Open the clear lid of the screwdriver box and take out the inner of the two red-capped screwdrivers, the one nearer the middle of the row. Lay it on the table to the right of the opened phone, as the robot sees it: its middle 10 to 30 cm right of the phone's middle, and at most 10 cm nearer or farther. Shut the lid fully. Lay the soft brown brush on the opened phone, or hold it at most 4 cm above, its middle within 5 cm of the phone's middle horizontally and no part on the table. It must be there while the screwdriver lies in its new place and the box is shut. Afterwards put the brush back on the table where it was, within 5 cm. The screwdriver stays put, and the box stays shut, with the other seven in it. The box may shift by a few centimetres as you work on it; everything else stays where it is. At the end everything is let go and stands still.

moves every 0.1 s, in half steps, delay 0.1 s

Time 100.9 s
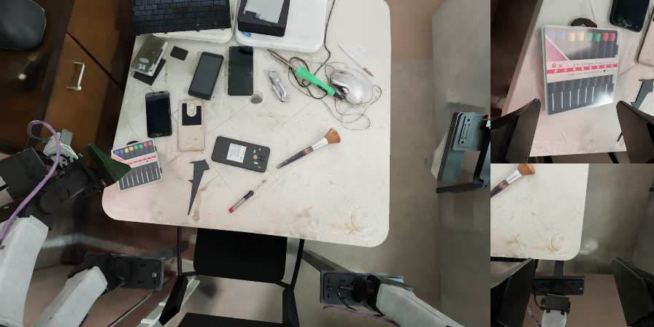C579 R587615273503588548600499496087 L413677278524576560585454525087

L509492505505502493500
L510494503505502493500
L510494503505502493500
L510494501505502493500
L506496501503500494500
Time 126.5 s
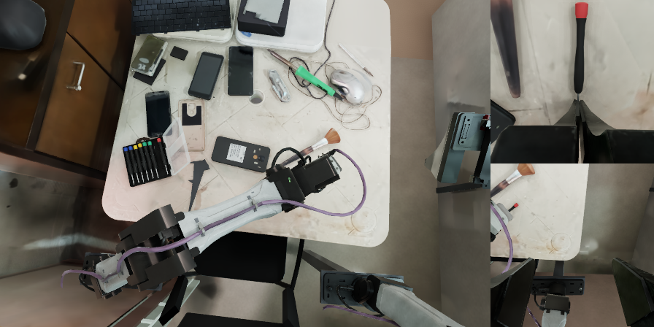C579 R587615273503588548600499496087 L529691269530593520554500416001

L504500499
hold
L504500501
L504500501
hold
L504500501
L504500499
hold
L504502501500500498518
L504500501500500498518
L500502498500500500514
L494502497
L492502497
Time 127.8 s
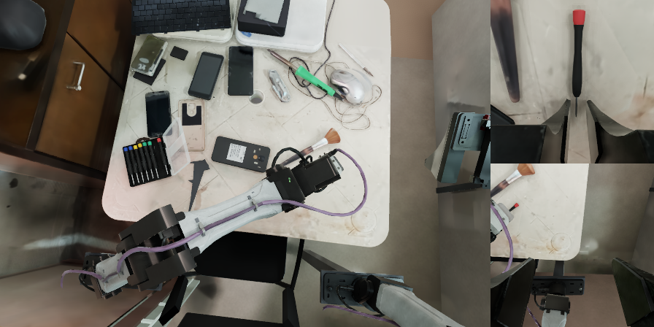C579 R587615273503588548600499496087 L531691269532592520554500416018

L492502497
L492480499
L492460497
R490510503500488500500 L490430501
R481520506500476500500 L490402503500498502500
R477524507500472500500 L493392507
R472522511504464501500 L465400518502488502500
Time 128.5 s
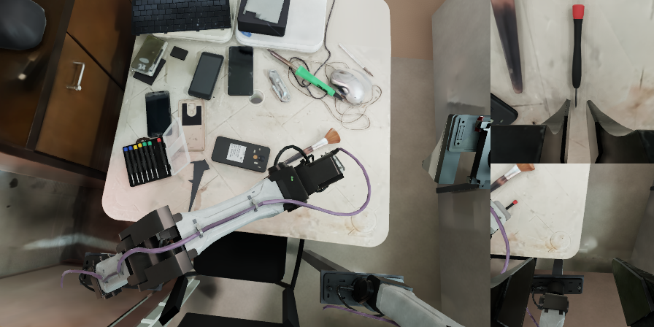C579 R587618273501589545600499500087 L530687269530593519554500416018

R468516514508460501500 L436408528501480506500
R466514514508460501500 L425410535503476508500
R466512514510460501500 L413416549505468507500
R464514514510460501500 L406428555507464507500
R464516514508458501500 L400442556509462511500
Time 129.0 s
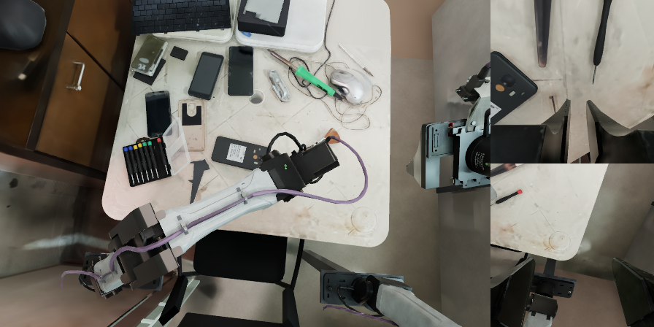C579 R583623274492590543598500519087 L522680272524595518561500420018

R472508513508468501500 L422450541509472509500
R472508513508468501500 L421454538509472511500
R472514511508466501500 L414454540509470511500
R466520512506462503500 L401450546511466511500
R471512508506470503500 L418446542511472509500
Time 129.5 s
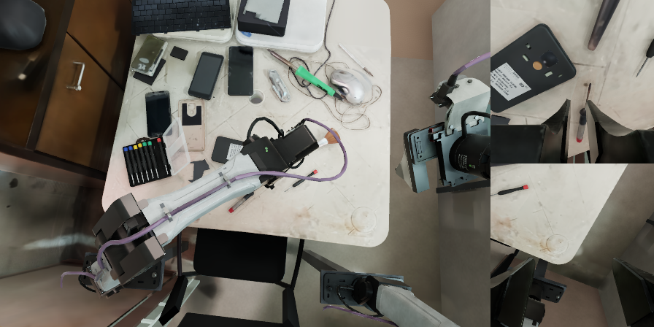C579 R579627275484590541593499537087 L509681279514597520572505431018

R470510510508468503500 L418446544511470509500
R468516510506466503500 L416450542511470511500
R466522512504462502500 L401452546510466513500
R470514510504470502500 L415452536511472511500
R472516511503470504500 L413452537510472513500
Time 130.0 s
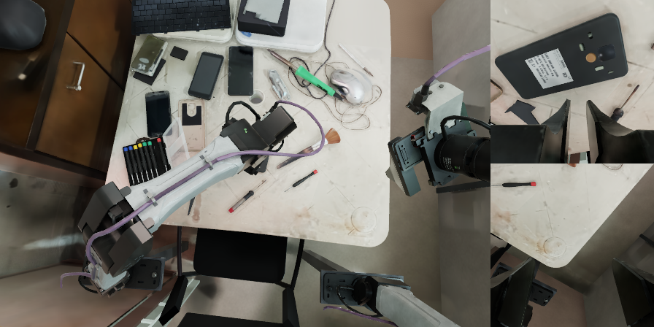C579 R575630276478589539585499552087 L496681287504597522582510443018

R470524512501466504500 L411450537510472513500
R464532512501462504500 L400452542510468515500
R470526512499470504500 L413452533510472513500
R470528512499468504500 L409452533510472515500
R470528514499466504500 L407452531510472515500
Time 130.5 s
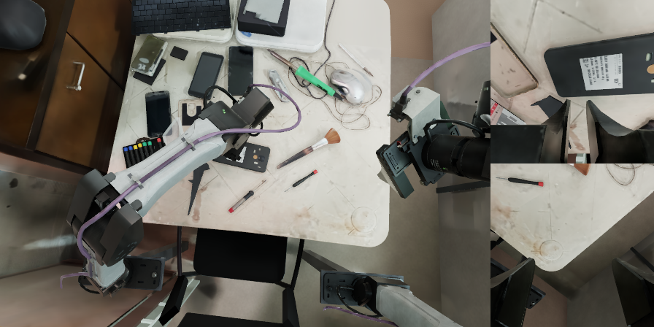C579 R572633277472589535576498565087 L483681294495597523589515457018

R464534512499462504500 L395452535508468517500
R468528510499470506500 L412452527508474515500
R466532510499466506500 L405444516508478515500
R462534511499460506500 L404436506508482515500
R465534510497462506500 L417436500508486513500
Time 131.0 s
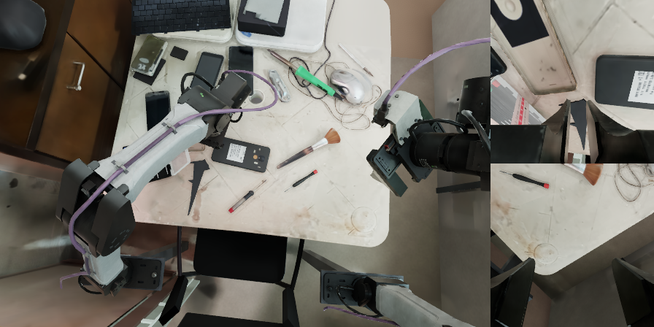C579 R568637279466589530563498577087 L471681299486597522593520469018

R461538509497458506500 L412422493509490507500
R458540511497454506500 L405414486510494503500
R463534507497462506500 L421422484510496503500
R461538507497458506500 L421422486510498499500
R459540505497454506500 L418430482509502495500
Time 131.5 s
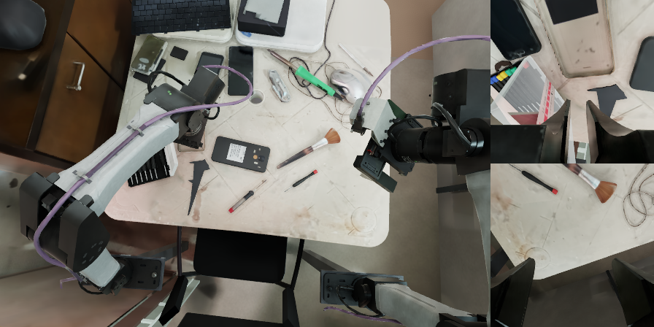C579 R563642281461589521544498590087 L458674298484596523595521476018

R464534501497462506500 L430442481506502497500
R460538501495460505500 L427446485511502489500
R459540503495456505500 L428452483514504484500
R464534501495462505500 L440460482510504485500
R462536501495460505500 L435464490514502482500
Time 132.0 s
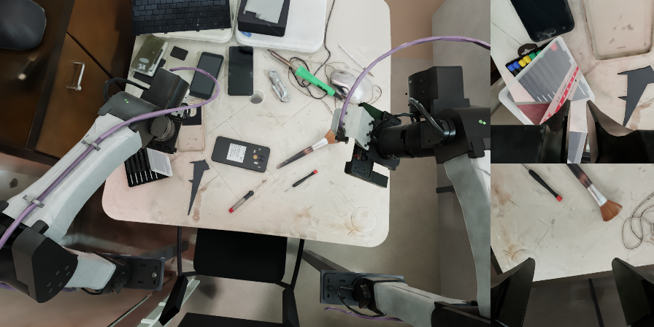C579 R558648283458590512523498597087 L444670293487597523596518477018

R460534501497456506500 L437474492517504480500
R464528499497462508500 L449480490514506484500
R462532501495460507500 L444486493516506484500
R459532503495456507500 L446496497519506480500
R464524499495464505500 L458496497516506484500
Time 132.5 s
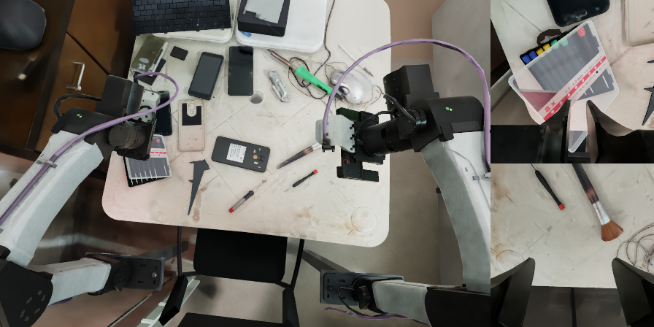C579 R554654284456590502501499600087 L432671289497597525597509478018

R460526499495460505500 L454502500516504484500
R460526499495456505500 L459512507520508484500
R466520498493464507500 L469506504518508488500
R460532495491460505500 L467510506517506490500
R457538491489456505500 L470512514519508492500
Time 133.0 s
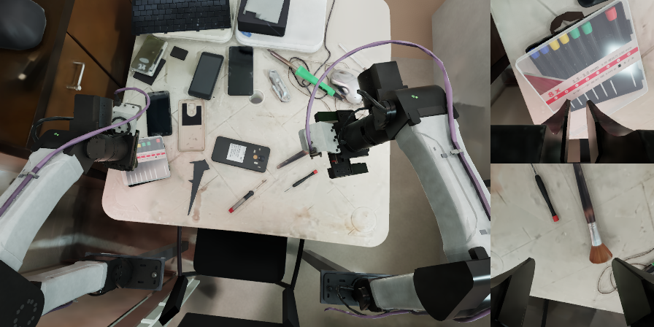C579 R549660287457590493478498598087 L422679285505597525598501479018

R446552493489456505500 L474516511519506494500
R446560493489462505500 L476510513517504496500
R455556492490470503500 L486502518516504498500
R468536496494480503500 L491492521516504498500
R474532499496488503500 L492492517512502500500
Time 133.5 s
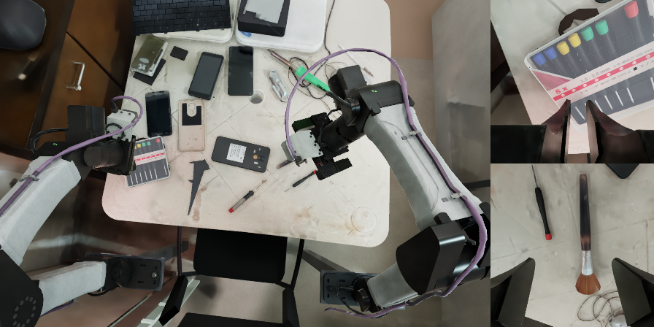C579 R541670288460590481457500590087 L419686284508596528597498478018

R476530499496492503500 L494494513510502499500
R476534497494494503500 L495496511508500499500
R477538493492496503500 L493498509508500499500
R479538489490496503500 L493496507506500501500
R484534486490498503500 L493496507
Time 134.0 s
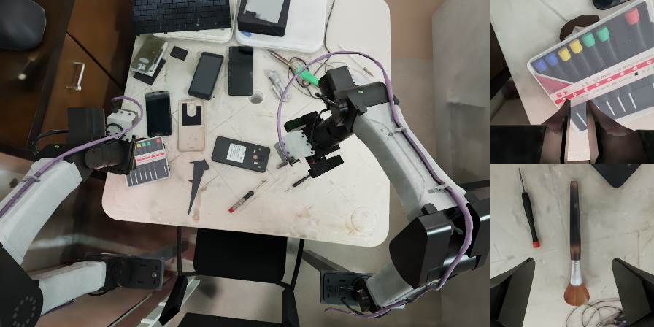C579 R537674291460590482454497589087 L419687285508595530597499477018

R486530480488498500500 L493502507
R489526478486498500500 L493508507
R491522477486498500500 L493512507
R493522477486500500500 L493512507
R495518477486500500500 L493512507
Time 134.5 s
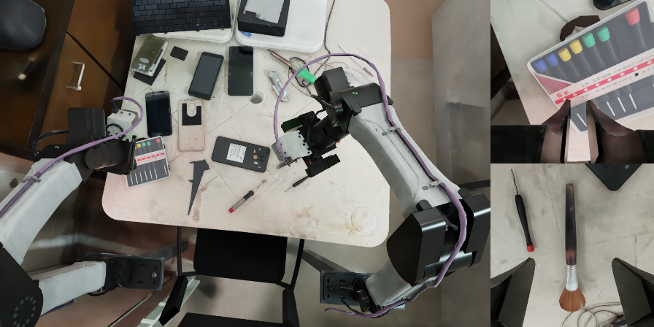C579 R536675292460590483453496588087 L419687285508595531597499477018

R495518477486500500500 L493512507
R495516477486500500500 L493512507
R497510479490500501500 L493512507
R498502482492500501500 L493512507
R500500486494502501500 L493512507
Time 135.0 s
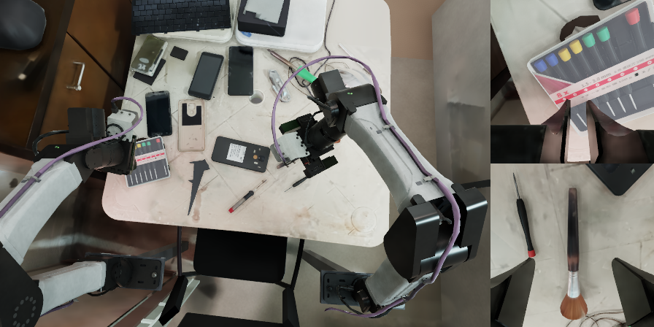C579 R536678291460589480453499588087 L419687285508595531597499477018

R501496490 L493512507
R501496492 L493512507
R503498492 L493512507
R502498496 L493512507
L493512507
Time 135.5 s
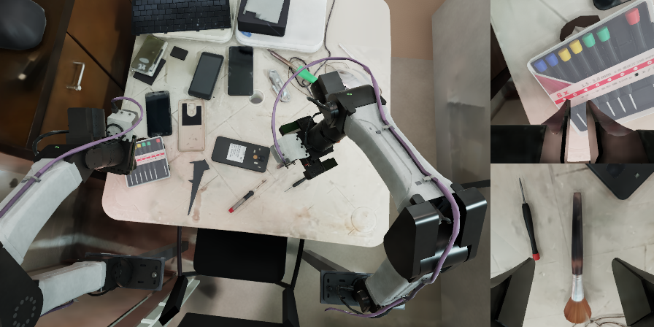C579 R535678289459589478453501588087 L419687285508595531597499477018

R502496500 L493512507
R502496502 L493512507
R500496502 L493512507
R500496502 L493512507
R500496502 L493512507
R500496502 L493512507
R502496502 L493512507
R500496502 L493512507
R500496502 L493516507
R500496502 L493520507
R502496502 L493520507
L493518507
L493518507
L493518507
L493518507
L493518507
L493518507
L493518507
L493518507
L493518507
L493518507
L493518507
L493518507
L493518507
L493518507
L493518507
R499514506500498500460 L493498507
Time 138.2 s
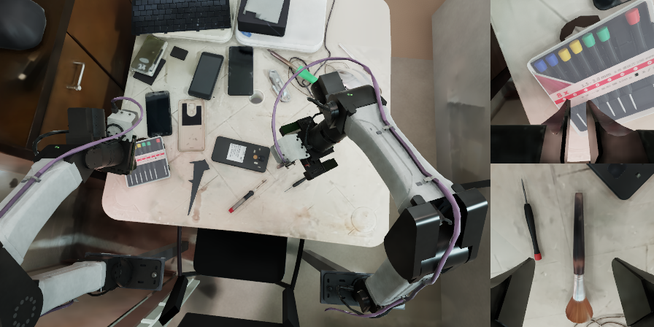C579 R535678289459589477453501588087 L419687285508595531597499477018

R500528512500498500460 L493478507
R500542514500496500465 L493454507
R500552516500496500488 L493436507
R498554516500496500493 L493430507
R498562516 L493426505506500501500
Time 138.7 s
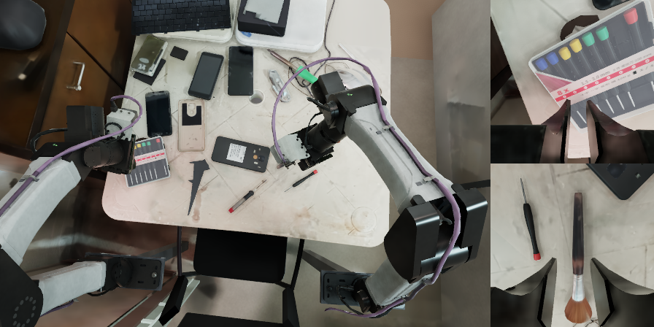C579 R535678289459589478453501588038 L419685286508595530597499477018

R500562512 L494428499506500501500
R500560512 L494428499506500501500
R500558512 L492434499506500501500
R500554512 L494438499506500501500
R500552512 L494448499506500501500
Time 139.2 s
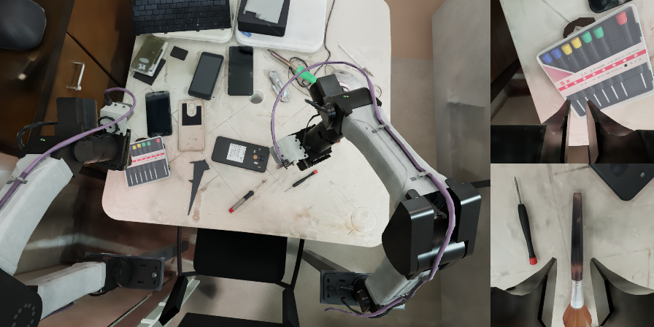C579 R535681289459589478453501588038 L419678286508595530597499477018

R501554510 L494454499508500501500
R501556510 L494458499508500501500
R501560508 L494458501508500501500
R501560510 L494460503508500501500
R501556510 L493460505510500501500
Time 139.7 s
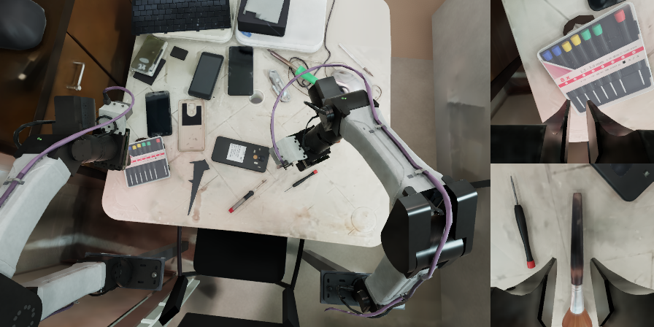C579 R535684290459589478453501588038 L419677286508595529597499477018

R501548510 L493464505510500501500
R501544508 L494478503506500501500
R501542508 L496492499
R501542508
R501542508
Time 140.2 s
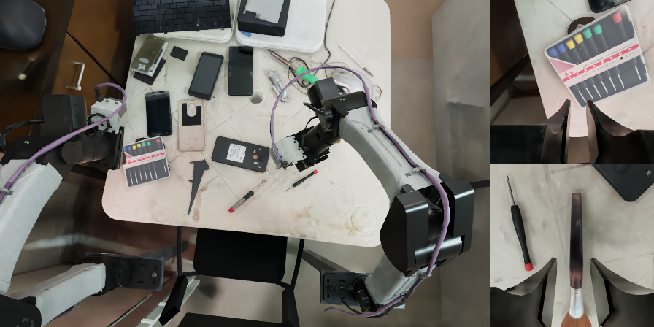C579 R535686290459589478453500588038 L418672286508594533597500477018

R501536506
R501522504
R501508504
R501500504
hold
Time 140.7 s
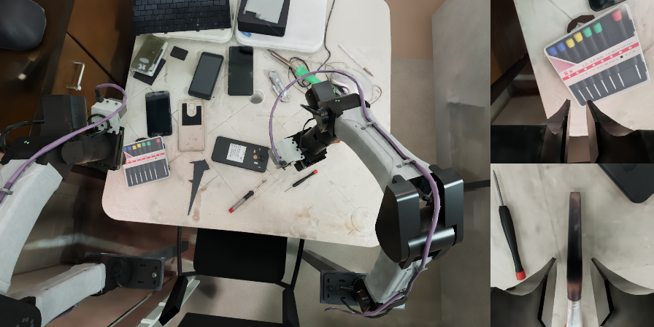C579 R535691291460588477452501588038 L418672286508594533597500477018

hold
hold
hold
R500500498498500500463
R500500498498500500463
R500500498500500500482
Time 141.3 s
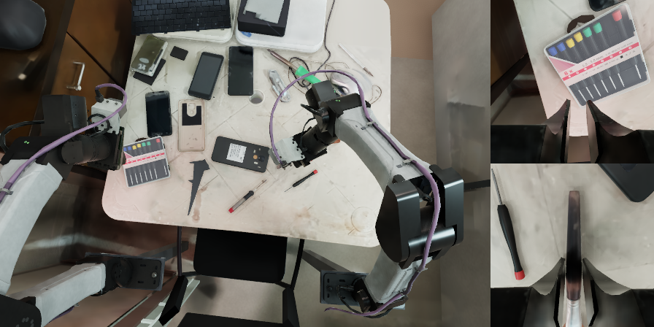C579 R535691291459588477452501588018 L418672286508594533597500477018

R500500498498500500484
R500500498498500500484
R500500498498500500484
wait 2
R500486498
R500474498
R484454498
R466436500
R438442496
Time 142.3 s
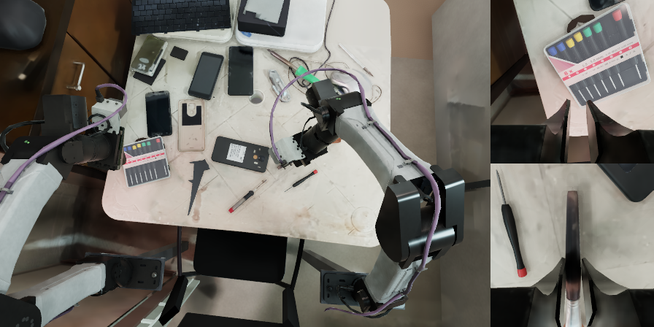C579 R535688291460588476452501587017 L418672286508594532597500477018

R417456489
R415470483
R413478485496506499490
R413486489496508499490
R418490492496510499490
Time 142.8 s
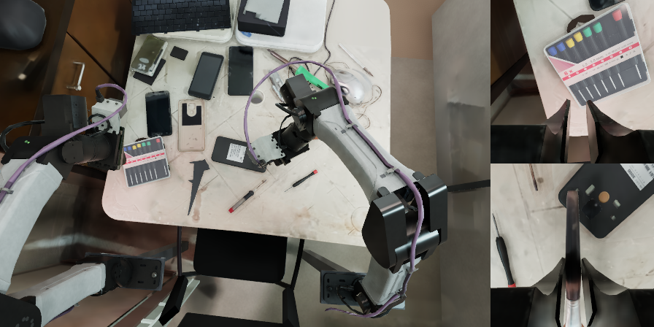C579 R521683291461589477449500586017 L418672286508594532597500477018

R412488493498508502490
R408486496500508502490
R411486501502508502490
R413488499502508502490
R422488498500508502490
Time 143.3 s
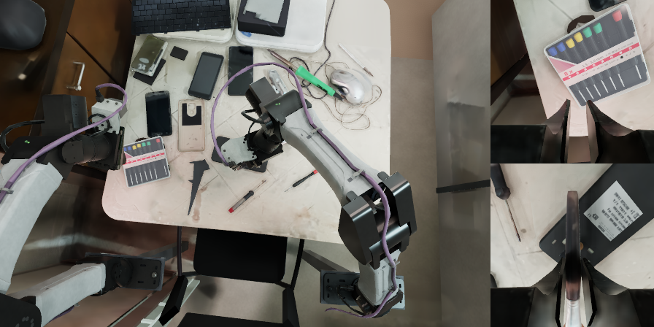C579 R505684289462589475449502586017 L418672286508594532597500477018

R431488501500510502490
R441488501500508502490
R456488496500508502490
R464492495500506502490
R468496496500506502490
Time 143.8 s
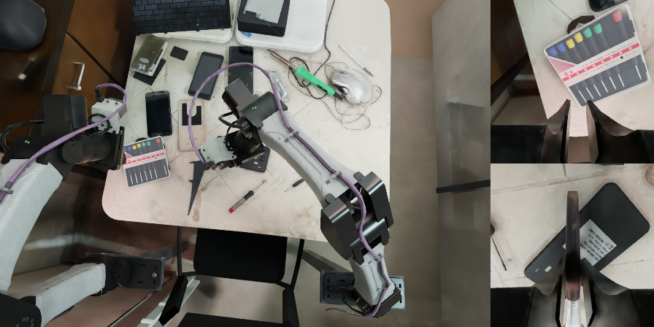C579 R495684289461589476450501587017 L418672286508594533597500477018

R468498500
R466498500
R466496502
R463496503503504504490
R465494506505504505490
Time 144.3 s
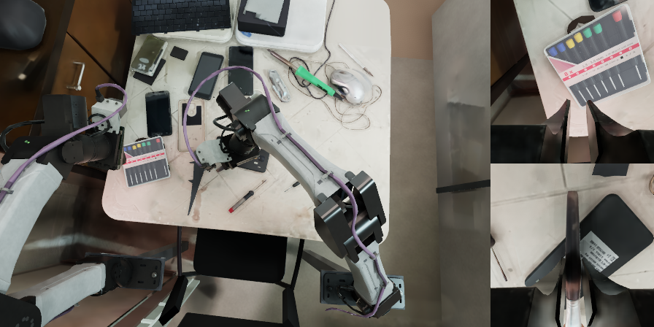C579 R492686288462589475451504587017 L418672286508594533597500477018

R469492508505504505490
R473488509505504505490
R474486511505504507490
R476486511505502505490
R479488509505502505490
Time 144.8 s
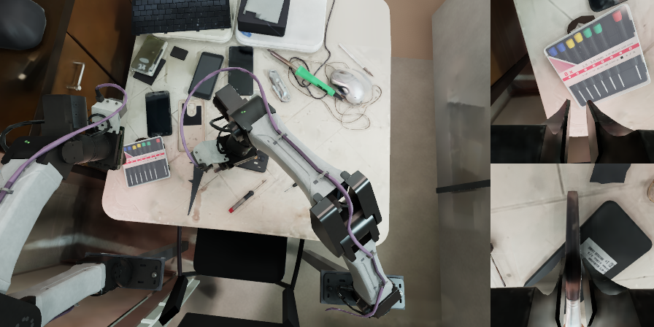C579 R491687288462589475451504587017 L418672286508594533597500477018

R481488508505502505490
R488494502
R492496503
R495496505
R498496504
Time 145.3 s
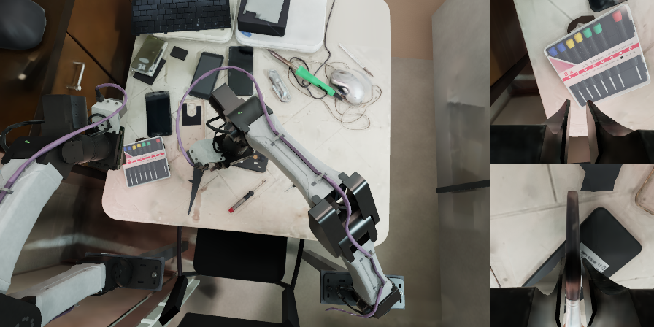C579 R488686288461589476452502588017 L418672286508594533597500477018

R500496502
hold
hold
R502496500
R502496500
R502496500
R502496500
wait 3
R508472499
R512448500
R540436501
R562426502
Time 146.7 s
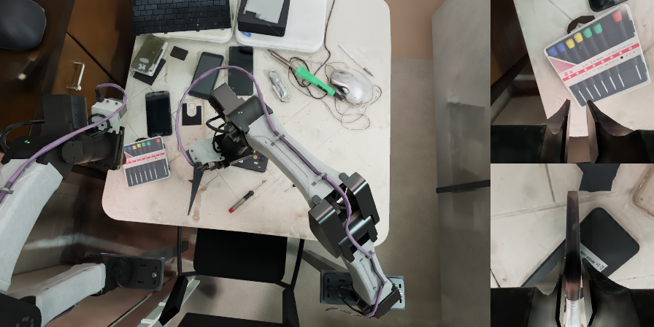C579 R488685289461589477452502588017 L418672286508594533597500477018

R564436500
R579460496
R588488489496496498490
R585502483492494497490
R586500491496494499490
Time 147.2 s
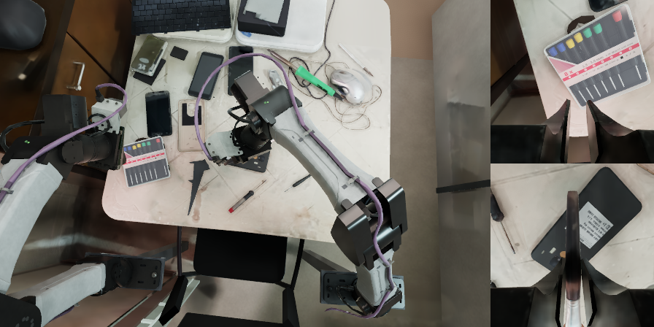C579 R501678290460589479454500589017 L418672286508594533597500477018

R585494497500494502490
R577490494500494502490
R577488498501492504490
R581492498501492504490
R576494491500492502490
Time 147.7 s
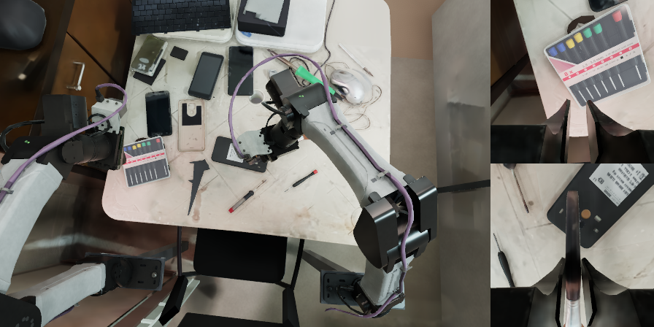C579 R517679291460589478455502589017 L418672286508594533597500477018

R576500491500492502490
R570504489500492502490
R558506487498492502490
R546514490500494502490
R531518492500494502490
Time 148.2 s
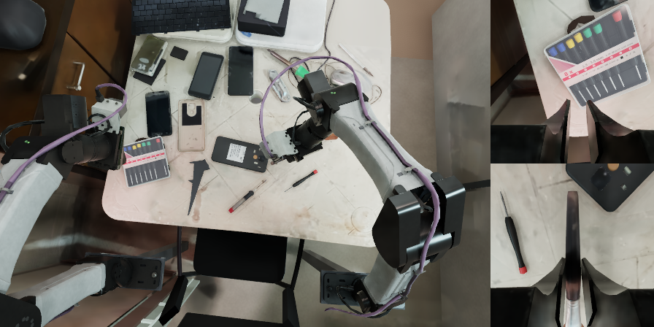C579 R531682292460589478454502589017 L418672286508594533597500477018

R523522491500494500490
R516518498502494502490
R512518500504494501490
R512520498
R511522495
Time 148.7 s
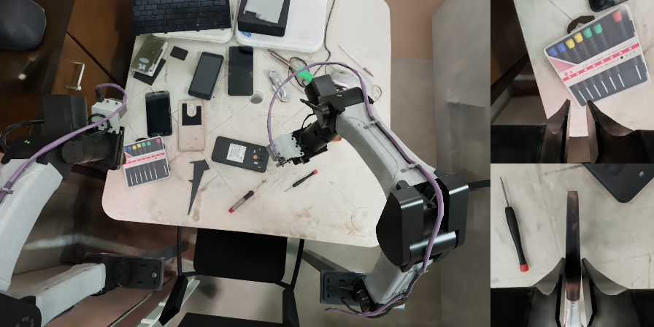C579 R534686291460589477453501588017 L418672286508594533597500477018

R510522497
R510522497
R510520497
R511518495
R511516493
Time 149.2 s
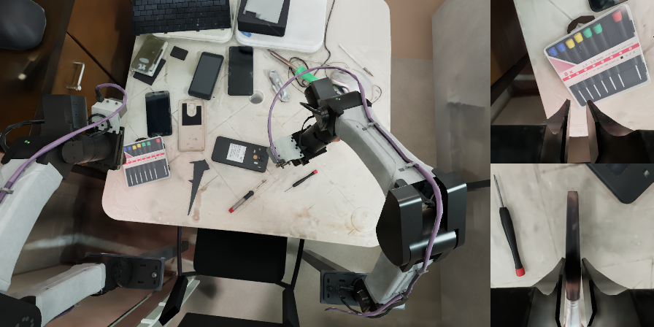C579 R534688291459589478452500588017 L418672286508594533597500477018

R511514493
R511514491
R511514491
R511512491
R511512491
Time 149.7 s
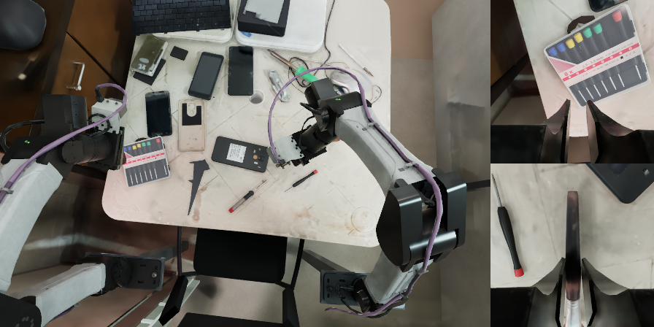C579 R534688291459589478452499588017 L418672286508594533597500477018

R507510495
R505508495
R503506494
R501506494
R501506494
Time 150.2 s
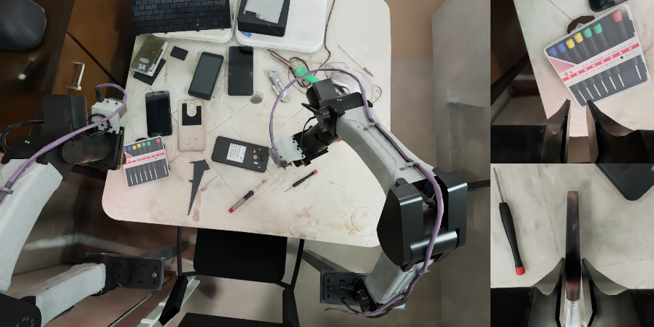C579 R535689291460589478451499587017 L418672286508594533597500477018

R501506496
R501504496
R501502496
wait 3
R500498498498502500522
R500498498498502500522
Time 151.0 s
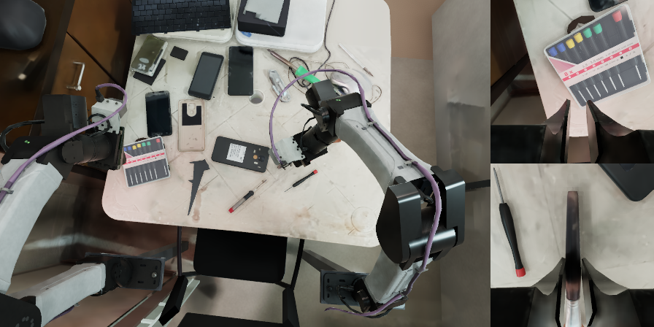C579 R535690291460589477451500587018 L418672286508594533597500477018

R500498498498502500519
hold
hold
hold
hold
hold
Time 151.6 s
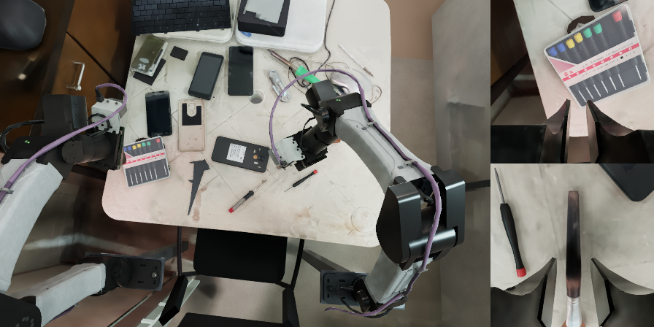C579 R535690291460589477451501587038 L418672286508594533597500477018

hold
R500478500
R500458502
R501430506
R502406512
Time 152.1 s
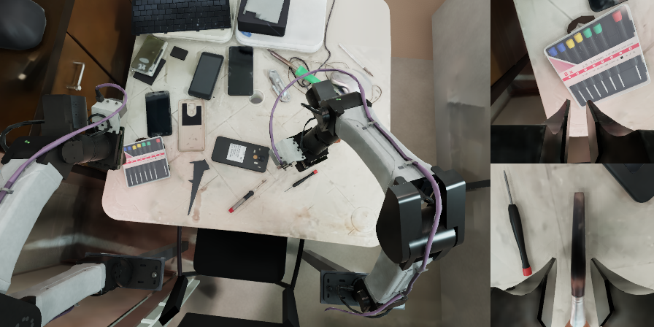C579 R536688290461589475451503587038 L418672286508594533597500477018

R509382511
R515366508
R512390502
R509422493506498503500
R506454487
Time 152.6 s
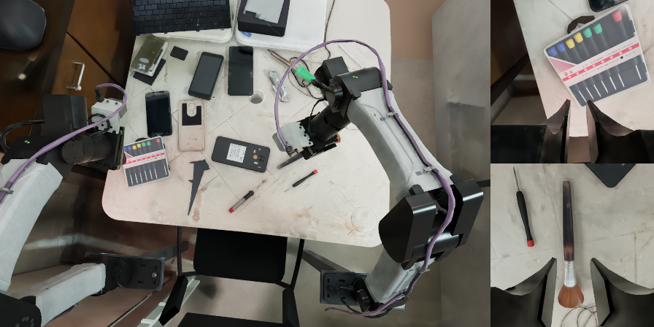C579 R537673293460589476454503588038 L418672286508594533597500477018

R501466492506496503500
R500468500508496503500
R498468502510496503500
R498470504510496503500
R497474506510496503500
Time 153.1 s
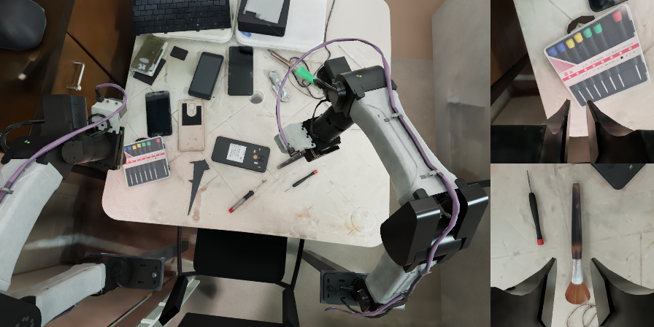C579 R538670291461588474453505588038 L418672286508594533597500477018

R497486506506496503500
R497496506
R499502504
R500504502
R500506502
